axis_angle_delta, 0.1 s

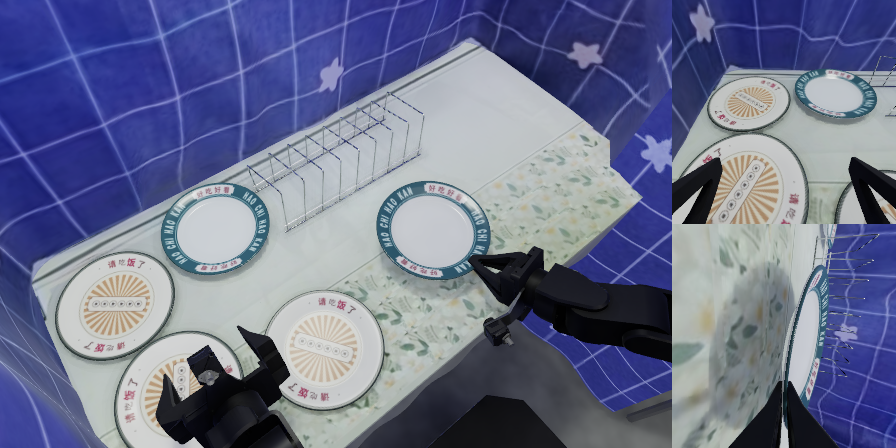R 342 -171 49, 91 16 -39, 38 8 92, 3. L 436 230 112, 93 0 -36, -1 -100 0, 99. Camera 204 205 707, 42 -32 -85, -60 -80 0

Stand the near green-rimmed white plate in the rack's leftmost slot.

right position: 0.2 -0.1 0.7; rotation: 0.51 -0.82 -0.26 0.8; gripper: 0.0
left gripper: 10.0
